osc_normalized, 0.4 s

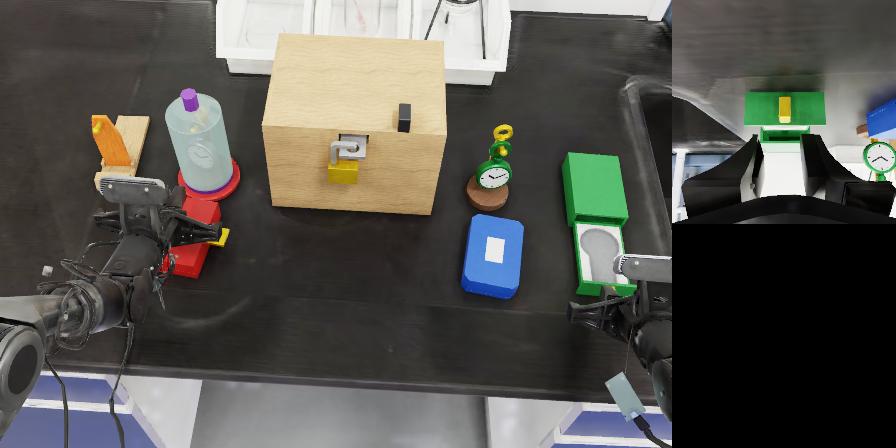R 446 -357 62, 79 -4 -61, 5 100 0, 25. L 558 249 75, 94 -6 -34, 6 100 -1, 0. Camera 17 -17 816, 56 4 -82, 7 -100 0

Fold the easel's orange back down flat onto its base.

[0.000, 0.000, 0.000, 0.000, 0.000, 0.000, 0.44, 0.149, 0.255, -0.013, 0.001, -0.036, 0.029, 1.00]
